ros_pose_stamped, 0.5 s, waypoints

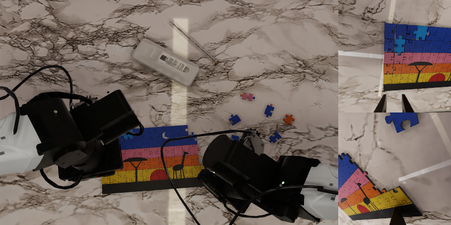R 153 -88 17, 20 42 -89, -55 -71 -45, 0. L 165 102 62, 1 -15 -99, 18 -97 15, 19. Camera -2 -4 859, 32 -1 -95, 2 -100 2
right_pose: {position: {x: 0.1530, y: -0.0877, z: 0.0169}, orientation: {x: -0.923, y: 0.303, z: -0.029, w: 0.236}}
right_gripper: {position: 0.0000}
left_pose: {position: {x: 0.1651, y: 0.1016, z: 0.0624}, orientation: {x: 0.993, y: 0.092, z: 0.000, w: 0.074}}
left_gripper: {position: 0.0188}

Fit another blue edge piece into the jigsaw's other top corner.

right_pose: {position: {x: 0.1621, y: -0.0886, z: 0.0615}, orientation: {x: -0.954, y: 0.205, z: -0.008, w: 0.219}}
right_gripper: {position: 0.0150}
left_pose: {position: {x: 0.1519, y: 0.0915, z: 0.0560}, orientation: {x: 0.948, y: 0.231, z: 0.010, w: 0.220}}
left_gripper: {position: 0.0075}
